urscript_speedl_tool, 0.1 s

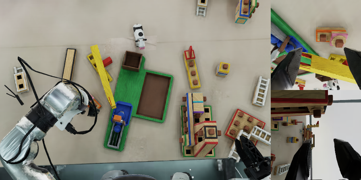R 265 749 105, -48 5 88, 1 -100 7, 36. L -142 852 226, 16 98 14, -73 2 68, 65. Camera 928, 0 95 31, 100 0 0

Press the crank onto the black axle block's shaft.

speedl(in_tool([0.016, 0.005, 0.001, -0.11, -0.01, -0.08]), a=5) # right
rq_move(138) # right
speedl(in_tool([-0.002, 0.005, 0.016, -0.05, -0.01, 0.06]), a=5) # left
rq_move(51) # left
